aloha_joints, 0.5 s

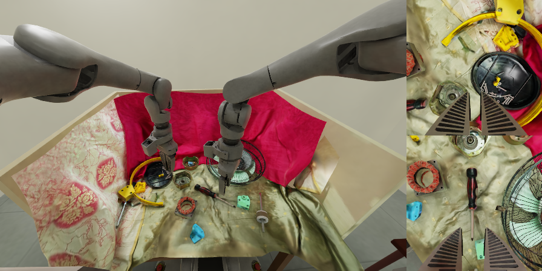R joints 42 -20 -126 -98 123 -60 -12, 285 -67 93, 0 0 -100, 86 -51 0, 44. L joints -36 22 130 -67 73 -66 11, 405 189 83, -1 0 -100, 62 78 0, 20. Base. Camera -118 25 614, 84 0 -54, -1 -100 0
[-0.629, 0.383, 2.273, -1.178, 1.267, -1.155, 0.188, 0.17, 0.737, -0.355, -2.199, -1.710, 2.149, -1.056, -0.209, 0.37, 0.000, 0.000, 0.000]

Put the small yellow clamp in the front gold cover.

[-0.683, 0.379, 2.387, -1.229, 1.496, -1.026, 0.453, 0.17, 0.737, -0.355, -2.199, -1.710, 2.149, -1.056, -0.209, 0.37, 0.000, 0.000, 0.000]
